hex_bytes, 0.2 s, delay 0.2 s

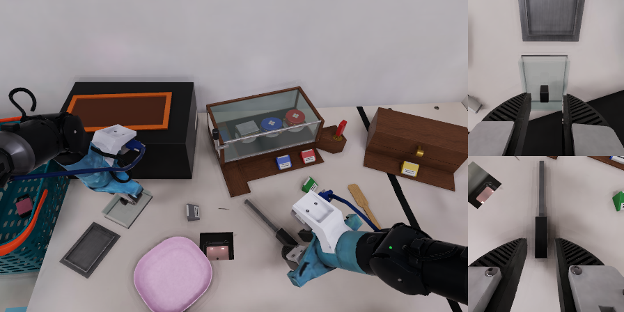R 124 566 243, -36 83 43, 75 -2 66, 33. L -237 555 349, 9 98 19, -90 0 44, 38. Camera 752, 0 77 63, 100 0 0

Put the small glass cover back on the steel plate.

8027F58028117FA7FEA467FA8027F88008008009C0
